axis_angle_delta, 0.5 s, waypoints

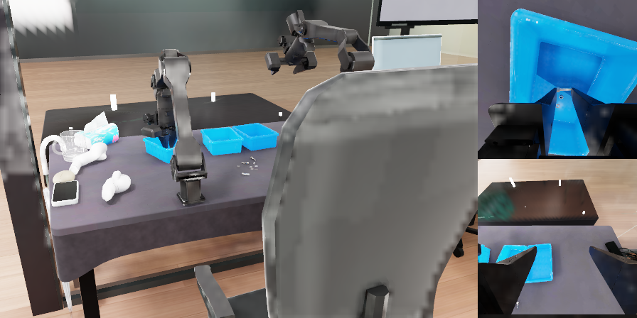R 354 -235 270, 75 -1 -66, -3 -100 -1, 85. L 389 198 26, -1 0 -100, 52 -86 -1, 21. Camera -1027 516 521, 86 -36 -35, -38 -92 0

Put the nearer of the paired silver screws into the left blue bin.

right position: 0.0 0.0 0.0; rotation: -0.38 -0.90 0.21 0.1
left position: -0.1 -0.1 0.0; rotation: -0.28 -0.96 0.04 0.4; gripper: 3.6
